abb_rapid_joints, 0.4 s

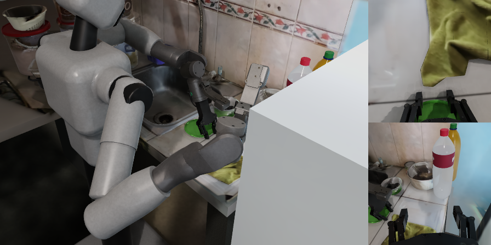R joints -49 30 91 -123 50 46 68, 252 -442 467, 90 35 -27, 36 -93 -2, 72. L joints -87 2 101 -80 -73 52 -17, 365 -182 175, 1 -42 -91, -100 -1 0, 39. Camera -392 -858 949, 55 60 -58, 74 -67 0
T_ROB_R: MoveAbsJ [-49.1,29.6,91.0,-122.6,50.1,45.6,68.1], vmax, fine, tool0;
T_ROB_R: g_MoveTo 72.4;
T_ROB_L: MoveAbsJ [-86.8,1.6,101.2,-80.0,-73.5,52.2,-17.1], vmax, fine, tool0;
T_ROB_L: g_MoveTo 39.3;

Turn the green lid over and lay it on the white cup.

T_ROB_L: MoveAbsJ [-86.4,1.4,101.6,-79.7,-73.2,51.7,-16.9], vmax, fine, tool0;
T_ROB_L: g_MoveTo 40.1;
